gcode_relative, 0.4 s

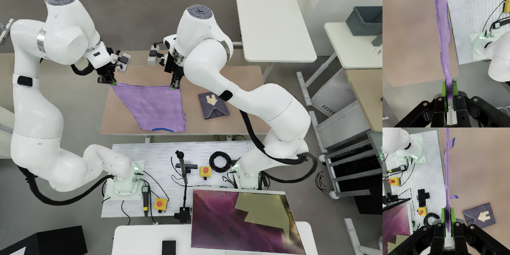R 245 40 514, 3 30 -95, 99 -11 0, 12. L 272 305 515, 1 0 -100, -99 11 -1, 12. Camera -240 -25 1150, 41 -1 -91, -3 -100 0

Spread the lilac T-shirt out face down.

T1 G91 G1 X39.7 Y-4.0 Z-37.6 A0.0 B0.0 C0.0 S0.3
T2 G91 G1 X37.7 Y-4.6 Z-38.2 A0.0 B0.0 C0.0 S0.5
